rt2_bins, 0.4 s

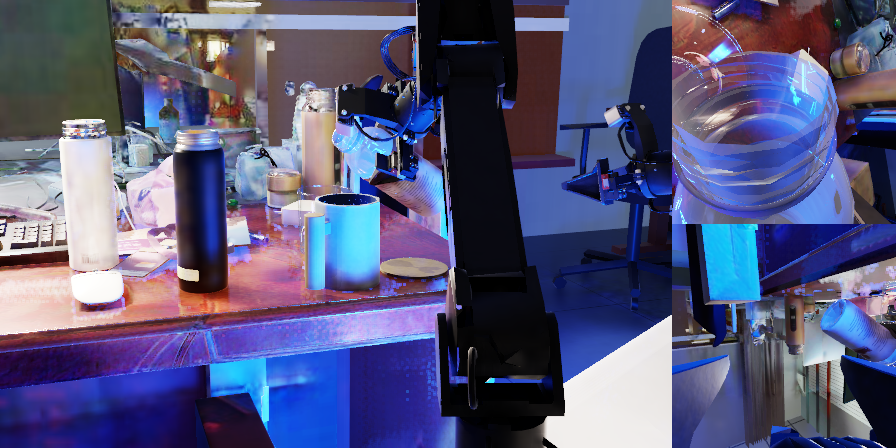R 238 -305 99, 97 -1 -24, 1 100 3, 88. L 467 -114 131, 73 -13 -67, 50 -57 65, 72. Camera -253 729 296, 67 -71 -23, -73 -69 0

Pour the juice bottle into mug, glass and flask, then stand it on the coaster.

0 128 128 128 128 128 128 0 116 166 167 191 121 104 166
